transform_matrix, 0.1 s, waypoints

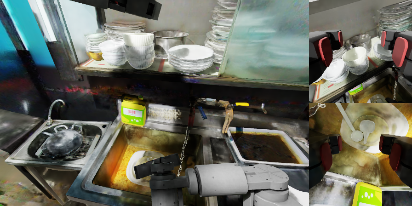R 592 6 132, 54 6 -84, -27 96 -10, 106. L 618 53 864, 84 -50 -21, -55 -79 -28, 106. Base. Head 0 35. Camera 131 0 876, 81 1 -58, 0 -100 0
right matrix: -0.800 -0.268 0.537 0.592 -0.281 0.958 0.060 0.006 -0.531 -0.103 -0.841 0.132; gripper: 0.106
left matrix: 0.028 -0.547 0.836 0.618 -0.348 -0.790 -0.505 0.053 0.937 -0.277 -0.213 0.864; gripper: 0.106
base: 0.000 0.000 0.000
head: 0.000 0.618

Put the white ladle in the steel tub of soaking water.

right matrix: -0.777 -0.269 0.570 0.599 -0.290 0.955 0.057 0.012 -0.560 -0.121 -0.820 0.131
left matrix: 0.029 -0.547 0.836 0.618 -0.348 -0.790 -0.505 0.053 0.937 -0.277 -0.213 0.863
base: 0.000 0.000 0.001
head: 0.000 0.613
